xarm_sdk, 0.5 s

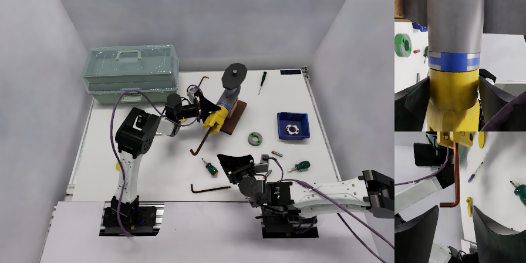R 162 -52 174, 92 35 -19, -11 -24 -97, 46. L 381 -48 149, 19 -98 0, 6 1 100, 63. Camera -167 25 946, 50 2 -87, -1 -100 -2
right.set_servo_cartesian([162.1, -51.9, 173.5, -101.1, -10.4, -67.1])
right.set_gripper_position(477)
left.set_servo_cartesian([380.6, -47.8, 149.4, 89.9, 3.3, 10.7])
left.set_gripper_position(653)

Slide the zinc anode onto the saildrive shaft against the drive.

right.set_servo_cartesian([162.0, -51.9, 173.4, -101.1, -10.3, -67.1])
right.set_gripper_position(475)
left.set_servo_cartesian([388.0, -50.1, 163.7, 91.6, -1.6, 12.9])
left.set_gripper_position(596)
